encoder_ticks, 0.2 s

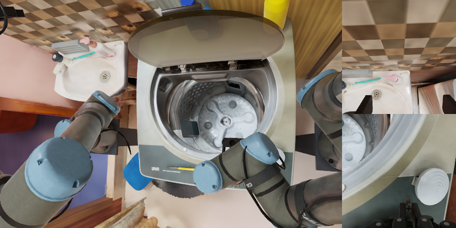R joints 35 -86 -140 -63 100 123, -70 -201 30, 6 -37 -93, 0 -93 37, 11. L joints -46 -54 -111 -85 73 41, 373 518 409, 46 -1 -89, -2 -100 0, 88. Camera 8 -202 856, 10 36 -93, 4 -93 -36
2442,1071,459,1329,3180,3442,11,1523,1434,788,1078,2874,2520,88

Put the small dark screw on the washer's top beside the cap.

2444,1066,457,1336,3182,3444,0,1523,1434,788,1078,2874,2520,88
